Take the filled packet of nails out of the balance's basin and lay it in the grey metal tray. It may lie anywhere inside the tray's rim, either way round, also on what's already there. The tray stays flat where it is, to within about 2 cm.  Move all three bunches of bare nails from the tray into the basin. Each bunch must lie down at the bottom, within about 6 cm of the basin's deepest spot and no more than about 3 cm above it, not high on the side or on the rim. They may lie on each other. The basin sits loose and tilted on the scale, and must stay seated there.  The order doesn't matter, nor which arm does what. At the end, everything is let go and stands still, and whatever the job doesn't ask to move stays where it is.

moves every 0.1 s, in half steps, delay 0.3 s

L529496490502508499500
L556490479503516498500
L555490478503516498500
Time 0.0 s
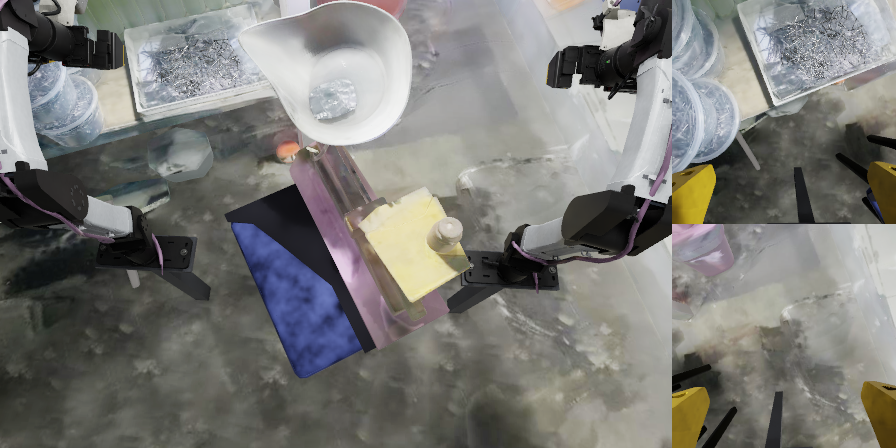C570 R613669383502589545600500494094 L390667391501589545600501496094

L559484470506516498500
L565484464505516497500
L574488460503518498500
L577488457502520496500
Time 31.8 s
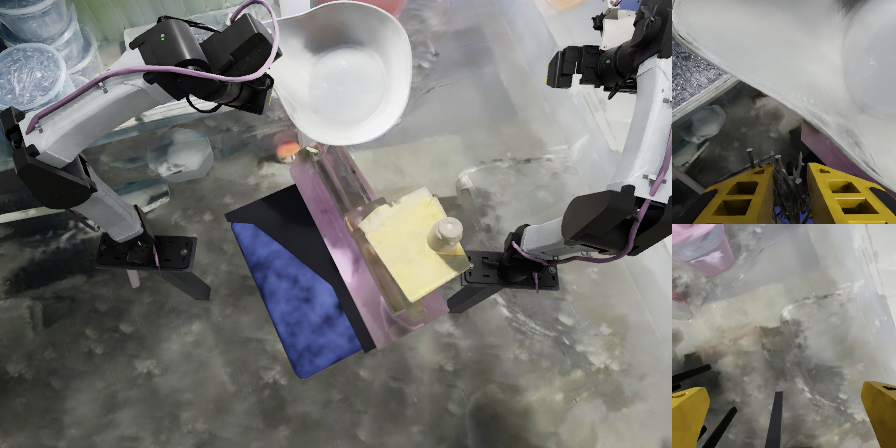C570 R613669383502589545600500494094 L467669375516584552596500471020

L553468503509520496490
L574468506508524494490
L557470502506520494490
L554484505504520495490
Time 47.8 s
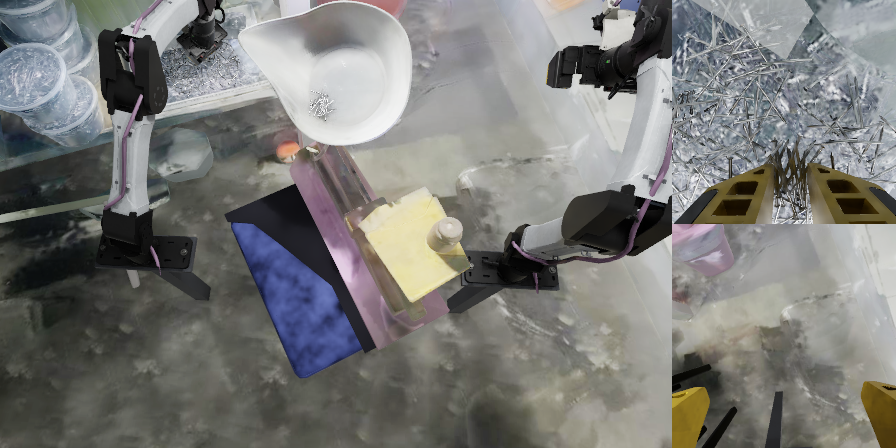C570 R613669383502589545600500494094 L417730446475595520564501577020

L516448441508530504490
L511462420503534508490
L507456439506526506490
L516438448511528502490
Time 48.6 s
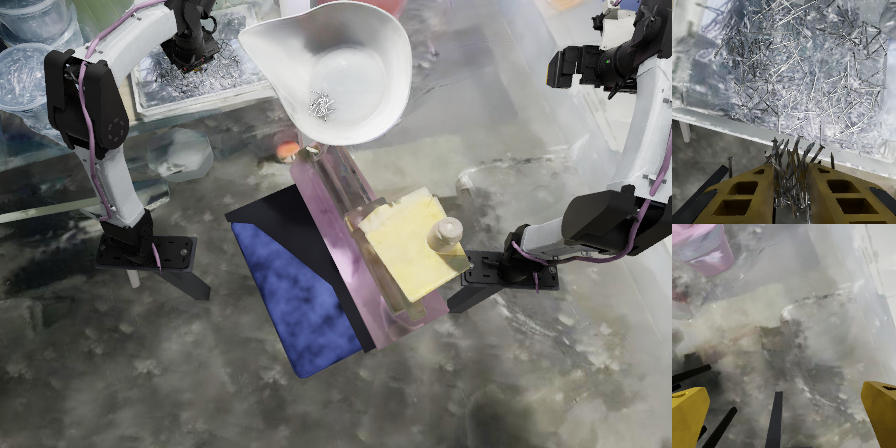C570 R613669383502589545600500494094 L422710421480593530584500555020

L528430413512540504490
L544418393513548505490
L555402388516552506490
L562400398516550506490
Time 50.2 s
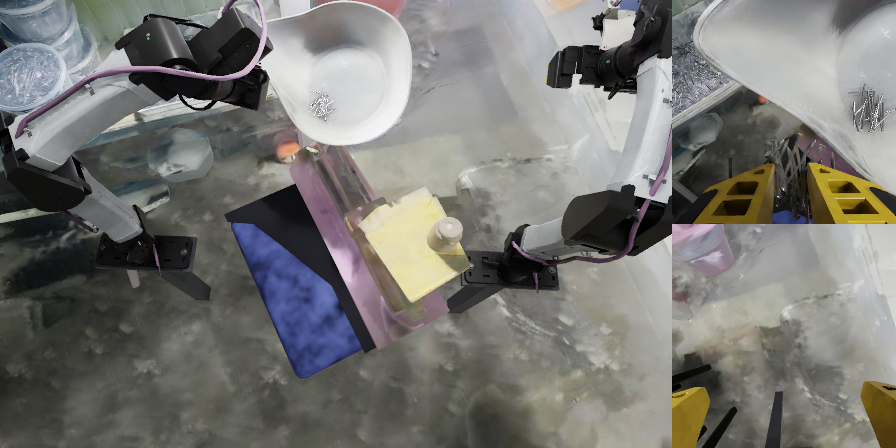C570 R613669383502589545600500494094 L466665376520581556595497470020

L558490490503514505490
L559498494502512506490
L562504495501512504490
L577506496499514503490
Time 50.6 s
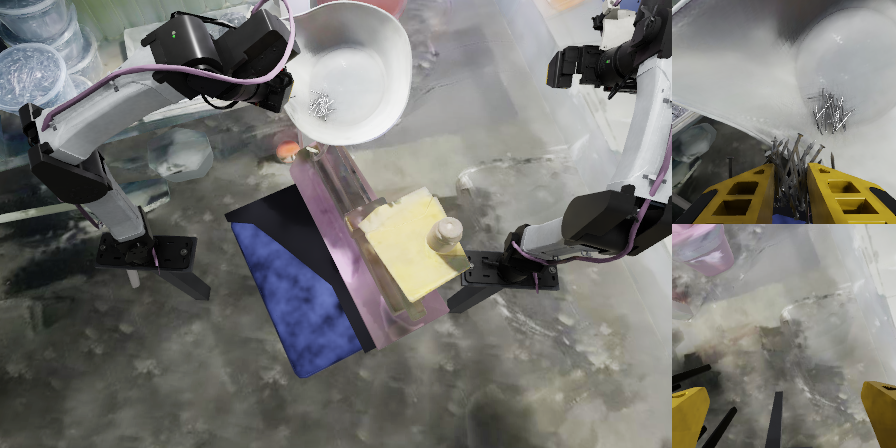C570 R613669383502589545600500494094 L478663374524580555592498462020

L563510494498514504490
L560522493495512503490
L560530496494510502490
L567534499493508500490
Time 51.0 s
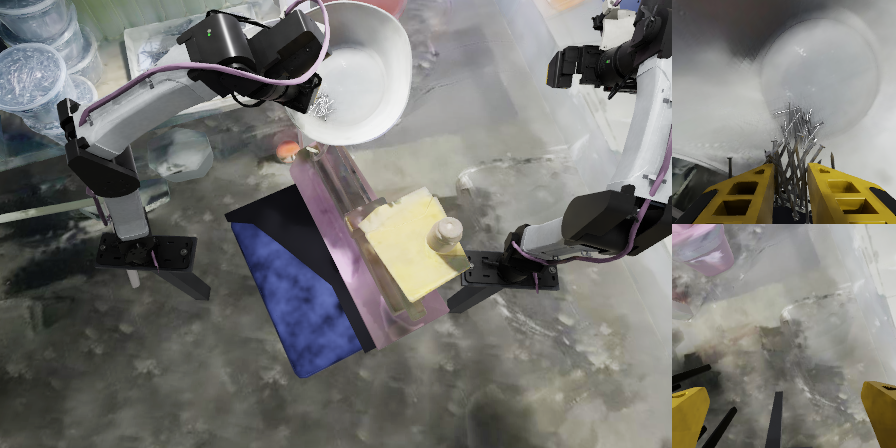C570 R613669383502589545600500494094 L489664375526580554590500457020

L566546501492506498490
L558548504492504496490
L547542502494502494490
L534524501496500493490
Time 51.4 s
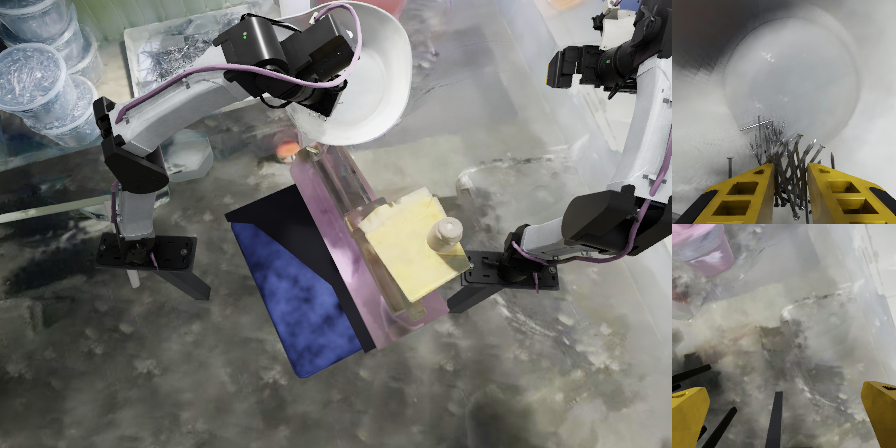C570 R613669383502589545600500494094 L498669376527582550589500454020

L533526502497498495490
L528528503495498496490
L527530504497498495490
L524528503497496495490
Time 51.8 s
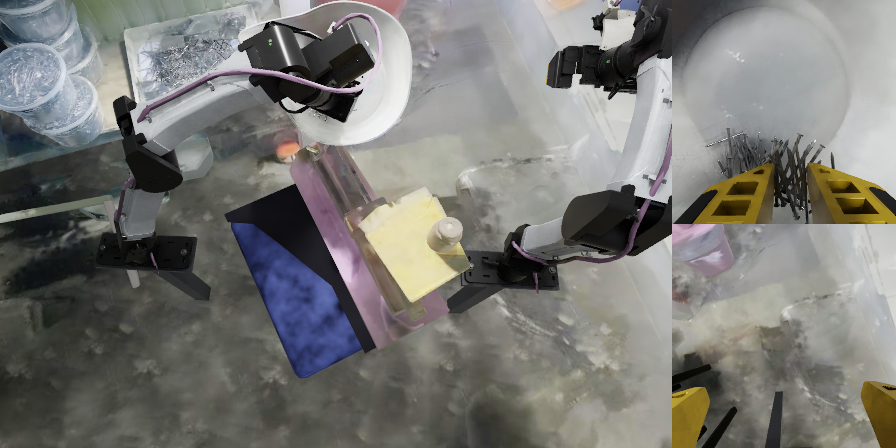C570 R613669383502589545600500494094 L504675376528583547588498452020

L519524504497496495490
L518516505497496495490
L515520504497494495490
L513524505495494496490
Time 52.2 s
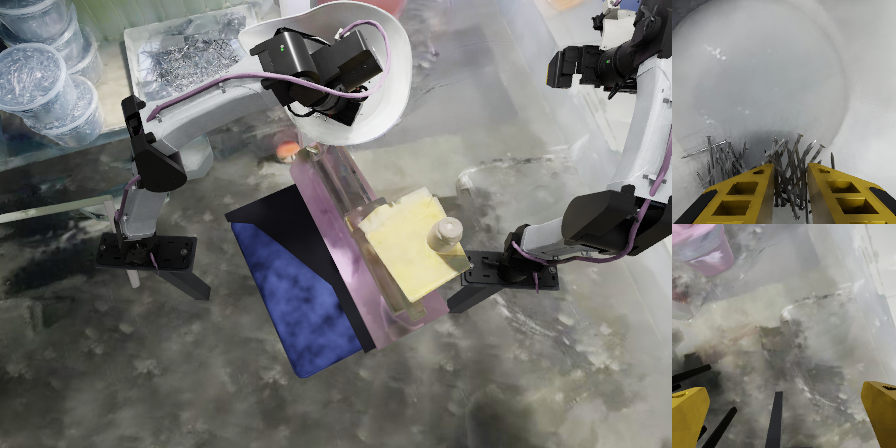C570 R613669383502589545600500494094 L507679377528584546588497452020

L512526507495494496490
L512520507496494498490
L509514506
L508510504
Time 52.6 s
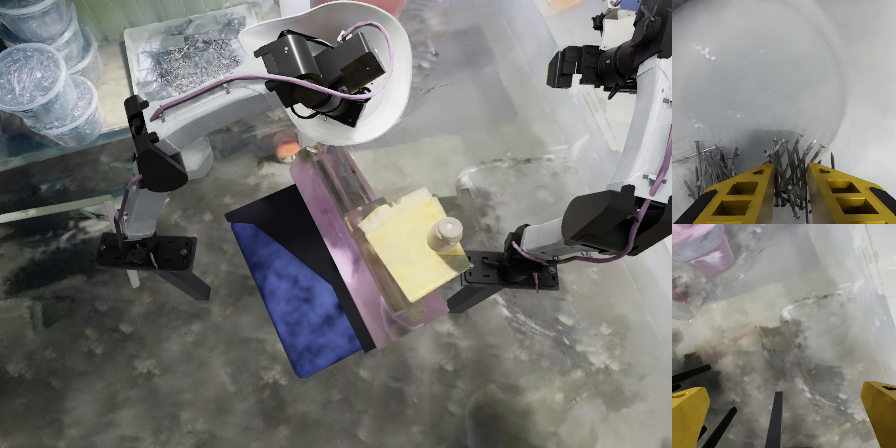C570 R613669383502589545600500494094 L508681377529584546588495453020

L507504503
L507498503
L507498503
L507498503
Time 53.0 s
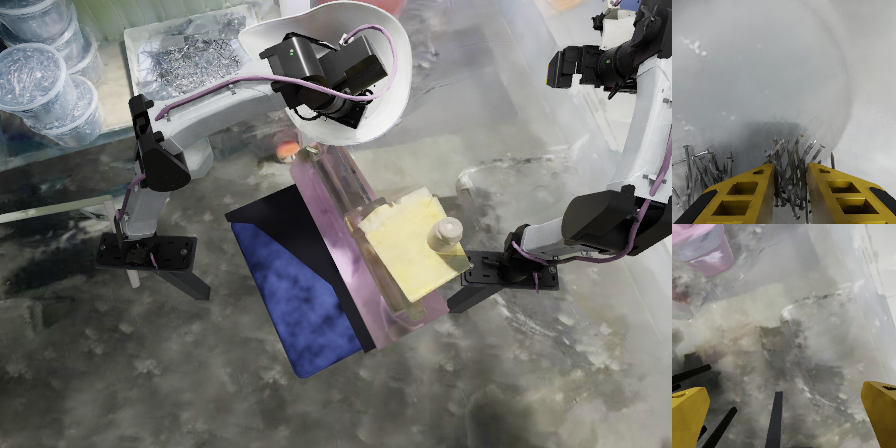C570 R613669383502589545600500494094 L509683378528585545588496454020

L506498501
L506498501
L507498503
L507498503
L505498504
L506498501
L506498501
L506498501499498496540
L506498501499498496540
L506498501499498496532
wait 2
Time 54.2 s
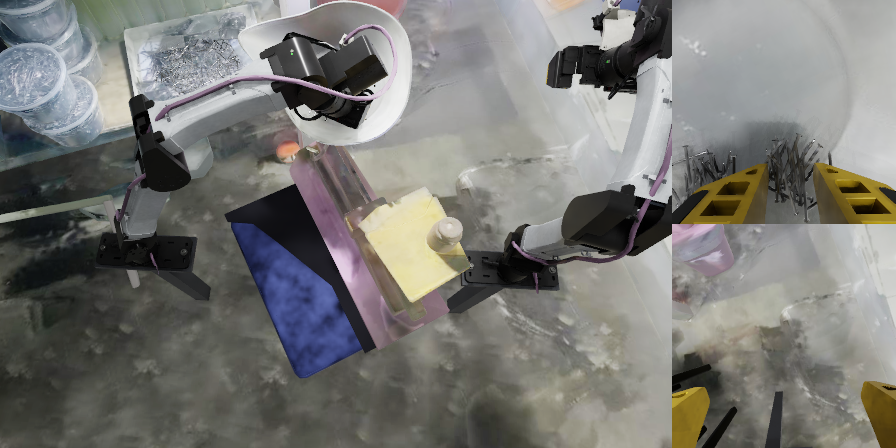C570 R613669383502589545600500494094 L509683378528585545589496454027

hold
hold
L486474493503502501500
L472446483507504503500
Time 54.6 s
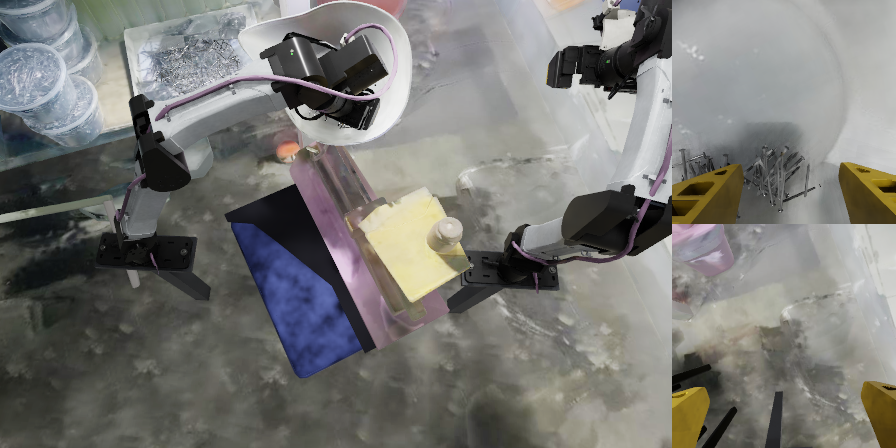C570 R613669383502589545600500494094 L510683378529584545589494454059

L444416475511506505500
L422388470515506504500
L400392473515502504500
L392404476517500503500
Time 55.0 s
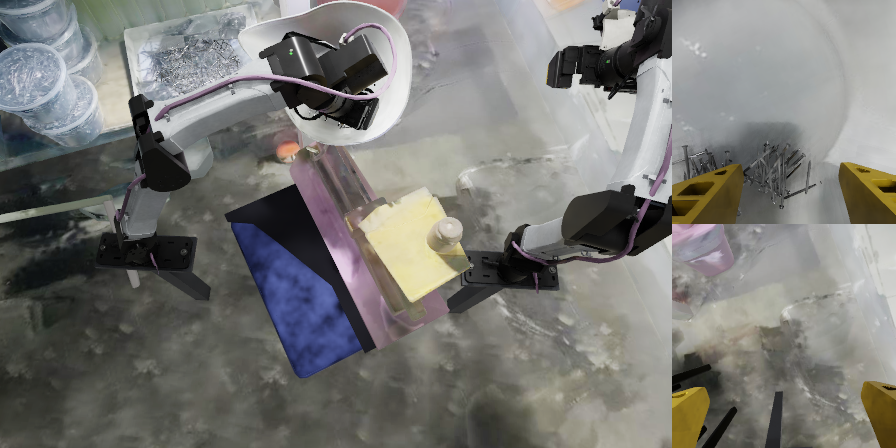C570 R613669383502589545600500494094 L509682377528585545589494454059

L390424480515496504500
L419456487511498509500
L425474495510494508500
L418488500508490509500
